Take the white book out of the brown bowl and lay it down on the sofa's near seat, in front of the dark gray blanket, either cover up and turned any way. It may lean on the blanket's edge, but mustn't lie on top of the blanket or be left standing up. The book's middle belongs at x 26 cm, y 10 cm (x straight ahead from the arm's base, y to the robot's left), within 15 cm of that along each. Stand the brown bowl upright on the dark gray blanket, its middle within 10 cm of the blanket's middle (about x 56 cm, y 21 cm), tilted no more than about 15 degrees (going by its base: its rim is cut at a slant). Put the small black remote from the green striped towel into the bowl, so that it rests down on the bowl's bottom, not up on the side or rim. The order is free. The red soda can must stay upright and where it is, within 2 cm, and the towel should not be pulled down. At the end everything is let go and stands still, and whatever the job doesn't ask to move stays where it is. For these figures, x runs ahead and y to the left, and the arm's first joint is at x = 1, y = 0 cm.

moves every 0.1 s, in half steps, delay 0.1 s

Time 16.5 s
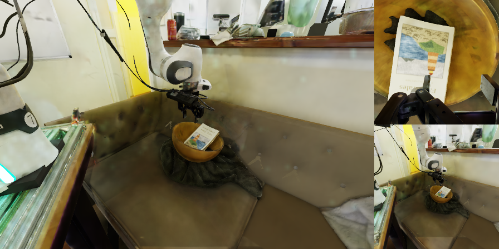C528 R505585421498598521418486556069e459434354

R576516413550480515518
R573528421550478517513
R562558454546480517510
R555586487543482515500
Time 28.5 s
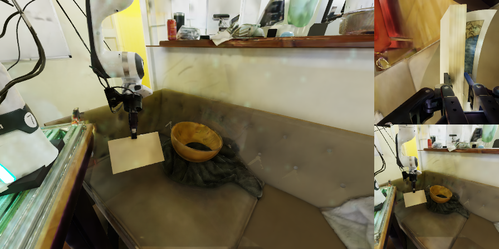C528 R446583374511572431465568565019e444428366

R502686485456510473490
R504672486463508477490
R505660489468508480490
R507646493478504486490
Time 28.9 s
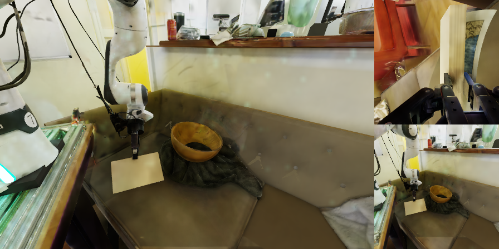C528 R444607371513557419477581553019e446456383

R509634496485502490490
R511608497488500493490
R511584497492500495490
R512560496492498495490
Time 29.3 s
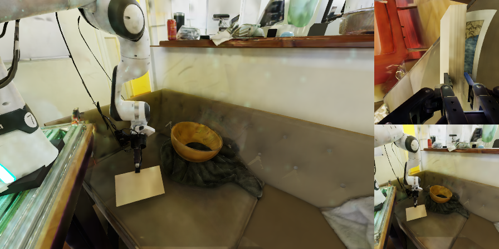C528 R444625371513552416481585550019e445476387

R510544495493498496490e473556514
R510528495492496497490e474538512
R509518494492496497490
R507512493493494500490
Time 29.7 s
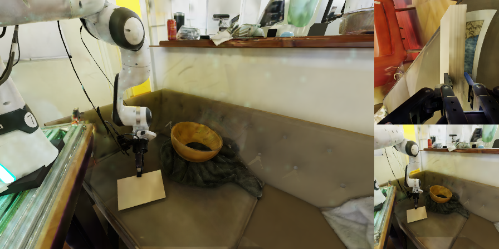C528 R444631371512552415483585550019e443482388

R506508490493494500490
R507506488493494500490
R507506488493496500490
R505506489494496501490
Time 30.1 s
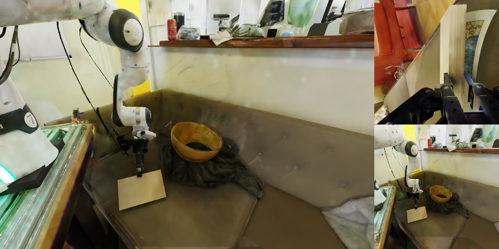C528 R444631371513551415484586549019e442483389

R503506492494496501490
R502502497
hold
hold
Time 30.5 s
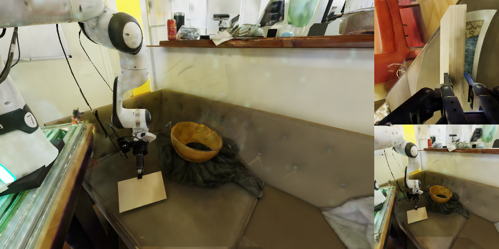C528 R445632370515549414482587546019e441485389

hold
hold
hold
hold
R498502499502502501529
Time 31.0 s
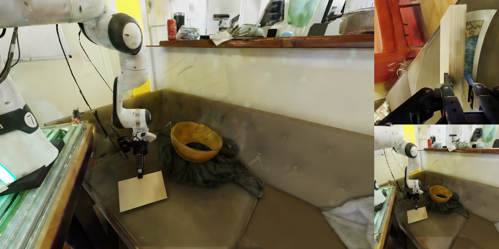C528 R445632371515549414482587546019e441486389

R498508499502502501529
R497514512502500501529
R495520527502500501520
R492518540502500501511
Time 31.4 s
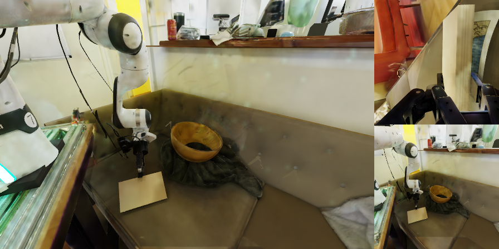C528 R445632371515549414482587546042e441486390

R488516549
R486502564
R484492575
R499448570503500499500e482462514
